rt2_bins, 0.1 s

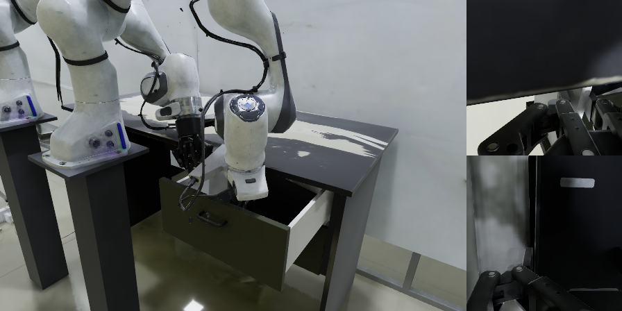R 105 -650 201, 25 18 -95, 97 -1 26, 86. L 113 -490 269, -24 -35 -91, 9 -94 34, 20. Camera -475 -1017 665, 76 52 -39, 57 -82 3

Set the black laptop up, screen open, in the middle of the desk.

0 129 128 128 128 128 128 6 128 128 128 128 128 128 255
